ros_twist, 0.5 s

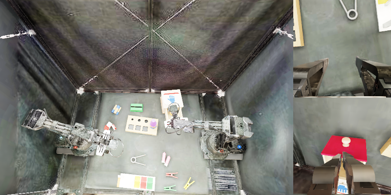R 122 -187 134, 33 -16 -93, -12 97 -21, 3. L -50 240 150, -6 -33 -94, -98 21 -1, 53. Camera -231 -4 1239, 44 2 -90, 3 -100 -1

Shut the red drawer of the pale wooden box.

right_twist: {linear: {x: -0.033, y: -0.003, z: -0.115}, angular: {x: -0.19, y: -0.37, z: 0.06}}
right_gripper: {position: 0.002}
left_twist: {linear: {x: 0.000, y: 0.000, z: 0.000}, angular: {x: 0.00, y: 0.00, z: 0.00}}
left_gripper: {position: 0.053}
